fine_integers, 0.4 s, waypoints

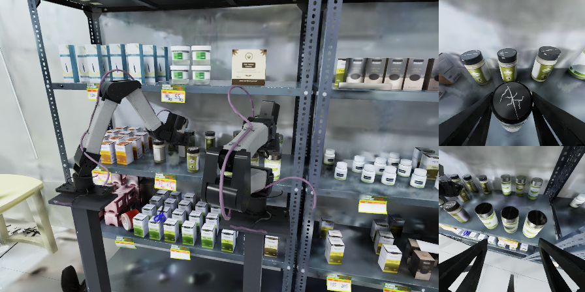R 206 -289 179, 86 20 -48, 22 -98 0, 80. L 468 100 100, 94 4 -34, 3 -100 -3, 56. Camera -730 -366 477, 93 22 -31, 23 -97 0
20605,-28871,17889,-25871,-2854,-15391,7981,46770,9983,10044,-25319,-108,-17829,5574

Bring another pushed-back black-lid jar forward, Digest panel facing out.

20605,-28871,17884,-25883,-2847,-15374,8050,42155,7813,12868,-26591,4976,-20045,4204
